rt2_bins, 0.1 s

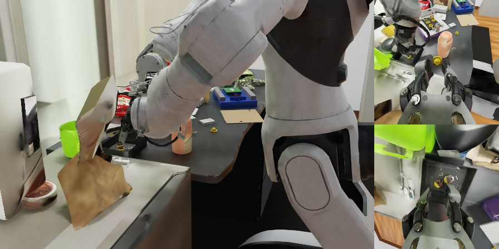R 479 112 47, 34 24 -91, 21 -96 -18, 34. L 305 158 150, 32 -87 -38, -94 -35 0, 21. Camera -169 1136 543, 36 -86 -35, -92 -39 -1

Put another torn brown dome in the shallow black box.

0 125 121 135 141 134 131 184 128 128 128 128 128 128 236
